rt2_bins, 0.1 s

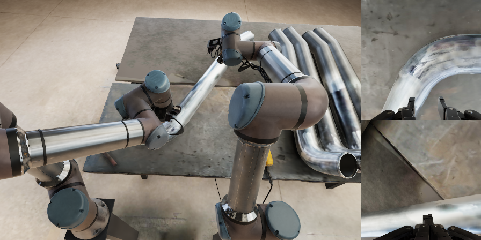R 772 -228 229, 38 -14 -91, -63 68 -37, 1. L 430 63 176, 28 -5 -96, 9 100 -3, 38. Camera -119 -11 924, 57 1 -82, 5 -100 2

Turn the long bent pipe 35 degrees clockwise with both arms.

0 132 129 126 127 128 130 254 130 124 128 128 127 126 145
